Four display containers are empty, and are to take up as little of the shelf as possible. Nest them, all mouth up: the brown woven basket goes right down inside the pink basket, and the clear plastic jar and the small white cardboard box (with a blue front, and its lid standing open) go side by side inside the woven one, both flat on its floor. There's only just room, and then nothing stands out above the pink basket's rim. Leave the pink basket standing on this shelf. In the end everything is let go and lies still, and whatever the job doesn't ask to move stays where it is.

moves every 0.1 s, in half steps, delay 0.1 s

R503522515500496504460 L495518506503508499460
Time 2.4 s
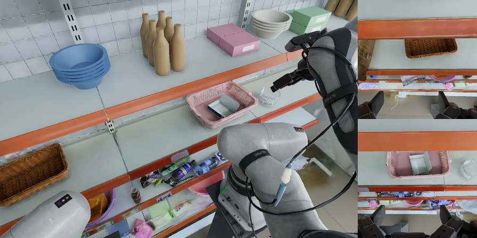C547 R592615396478587544590500545089e578606262 L361616281476588542589503545089e481604215

R506542528501494512460 L489536512506518496460
R509566545501490516460e506460510 L483554516511526497461e486482493
R513578558504488518463e512448515 L476564521513532497472e479474489
R516586562504486518474 L473568522514534498482
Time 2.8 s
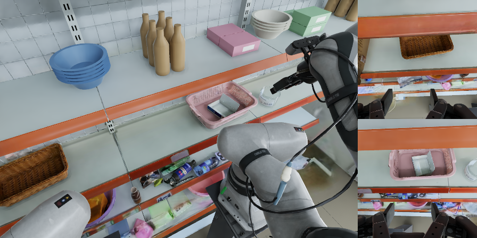C547 R592622400469585543588507548054e580604263 L360622283482586547593499536055e479603214

R517564545503490511484 L478550516509524500492
R516566544503492511494 L478550516509524500500
R513566549506492510500e533456524 L477552518511526501500e468472484
R511576557509490514500e552458531 L477560519513532502500e458472476
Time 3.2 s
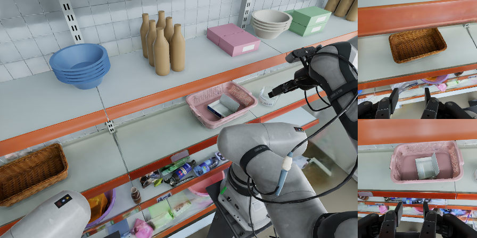C547 R593632406461582542585514551038e583598265 L358630285490584554597496524048e476600212

R508562547506490510500 L480548517511526501500
R507564548506490510500 L480552517510526503500
R507566553506490510500 L479554519510528503500
R509576561509490514500 L478562520513530502500
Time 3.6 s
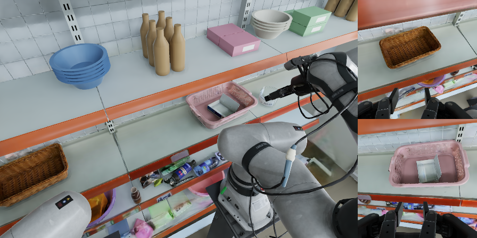C547 R594642412453578542582519555038e589594269 L357638287498580560599494511048e472597210

R508560549506492510500 L482548518511524501500
R507562553507492508500 L481548519512526504500
R508562558507494508500e583494549 L481548519512528504500
R507572564509494509500e592500558 L479556519513530505500
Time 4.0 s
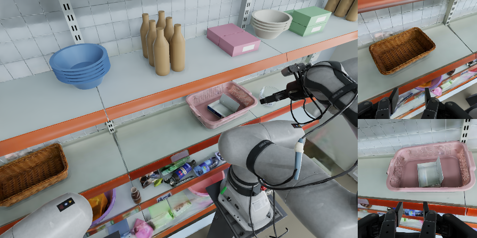C547 R593651418447573543578523558038e599591274 L356646291506576564600494498048e464597205

R507556553508494506500 L479544514510524503500
R504556558508494506500 L480546517510524503500
R503556564506496505500 L478548520512528504500
R501566572508496506500 L479556523513530505500
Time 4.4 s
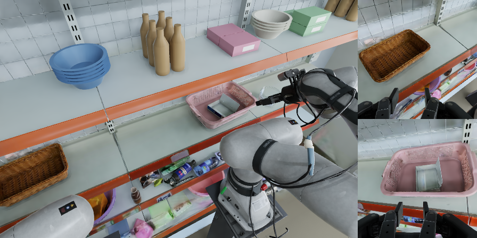C547 R592660426442569543576526560038e610591282 L355653294514572567599495485048e456597201

R501554559505496503500 L479544519510524503500
R497554563505496503500 L479544523510524503500
R496552570 L480546526511528505500
R492560577506500501500 L480554530512530506500
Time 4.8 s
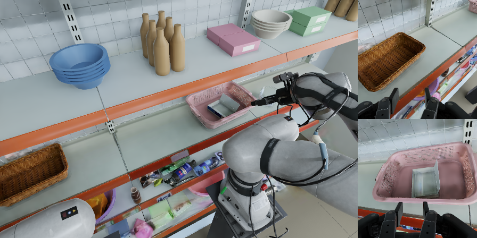C547 R590668434439566543574529561038e620592291 L355659298523568569596497472048e446599197

R495548563 L483544525509524505500
R490548567 L482542531509524505500
R489546573 L480544535511526505500e406534481
R487552583 L480550539512530506500e396540483
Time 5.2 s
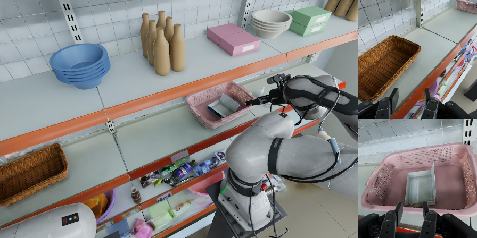C547 R587674443437564544573529562038e628593302 L354665302531565569591500459048e434601194

R490542567501502498500 L481540533511524505500
R488542572e544516590 L481536542513526505500
R487540579499506497500 L480536548515528506500
R485544587499508497500 L481540555517530506500
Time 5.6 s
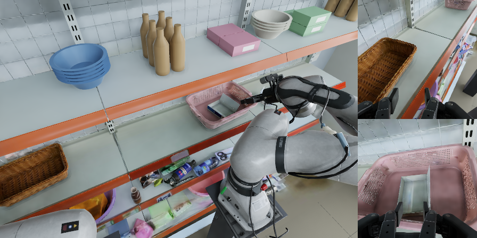C547 R584679451437564544573529562038e634594313 L354671307538563567586502449048e423603193

R480542587497506496500 L481548569520536506500
R480538582497506496500 L480550579521540506500
R489530566498504495500 L481542571520534506500
R500520545500504496500 L481538569518532505500e383548527
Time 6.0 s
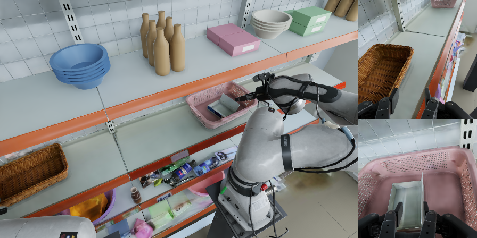C547 R579685462438565544573530561038e638596327 L353678317550559564574510434048e406608194

R510514525500504496500 L482532561516528504500e397538530
R515508514500506496500 L483530552514524503500
R514506507502506496500 L484524544513520502500
R512506508502504496500 L486518536511516501500
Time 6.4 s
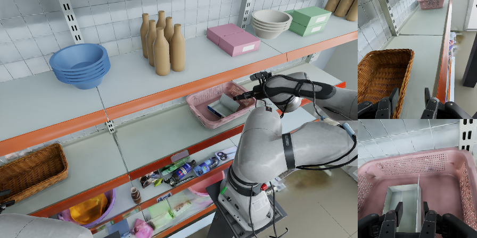C547 R579686465438565543574530561038e639596332 L352682325556557560565515425048e393612198

R510504507 L489514530512514499500e450514524
R508504506 L490510524510512498500e458508521
R508504506 L491508522510510498500
R508504506 L491508522507510499500
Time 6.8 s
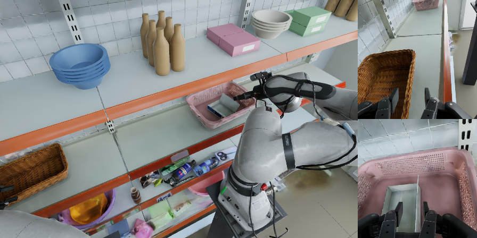C547 R579686465438565544574530561038e639596332 L351684328559556558560518422048e386613201

R508504506 L494508521507510499500
R508504506 L494508524508510497500
R508502506 L494506520508508497500e469498520
R504502506 L495504513506506496500e477498515
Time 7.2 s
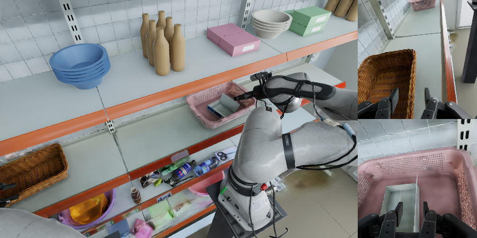C547 R580687465439566544575528560038e639596332 L351685331561555557556520420048e383613203

R502500505 L495502509505504496500
L494502504
L495502502
L496502500
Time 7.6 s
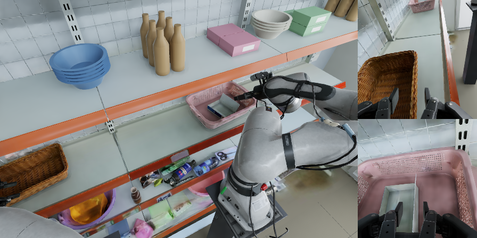C547 R580687465439566545575528560038e639596332 L351685332562554557556520420048e381613204

L497502501
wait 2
R489514508 L508516511503500499500
R480524512500496500500 L518528518
R480524512 L518528518500498500500
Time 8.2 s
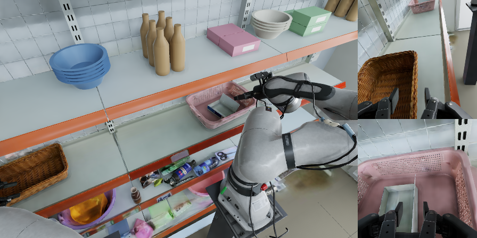C547 R580687466440566545575528560038e639596333 L351686332563553557556520420048e381613204

R480526512 L516532522
R486524511 L512530520
R487524507 L509532518
R490522506 L507530517e489496508
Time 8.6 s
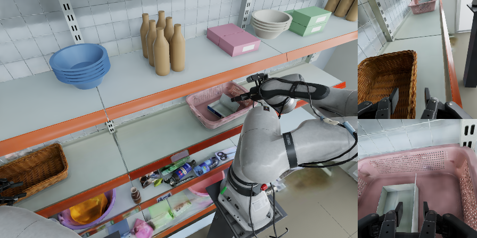C547 R577692467439567544574528561038e640597338 L354690334563552557557519420048e379614205

R491516504 L505526516e489494508
R491512504 L504524513
R491512504 L505524512
R490512506 L504524509
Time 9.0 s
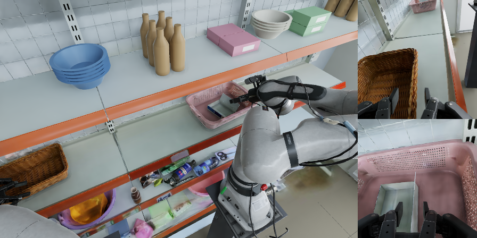C547 R576694467440567543574528561038e640597340 L354693336563551558557520420048e378615206

R490512506 L504524509
R493508505 L504520506499498506500
R495504506 L502516505499498506500
R497500505 L501512503499498506500e499488502
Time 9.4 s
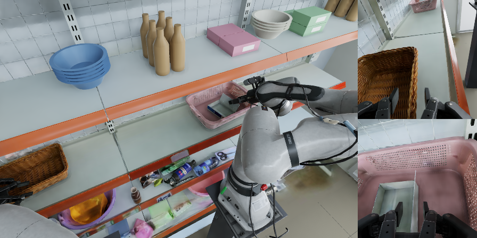C547 R575696467440567543574528561038e640598341 L355695337563551558557520420048e377615207

R497500505 L499510502499500506500e499488502
R498500504 L499508502499500506500
R496498503 L501506503
R495498504 L501506503
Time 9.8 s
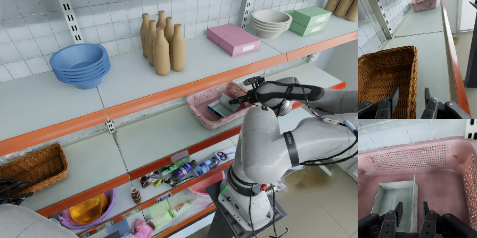C547 R575696468440567543574528561038e640598341 L355695337563551558557520420048e377615207

R495498504 L501506503
R495498504 L501506503
R495498504 L501506503
R495498504 L501506503
R495498504 L502504501
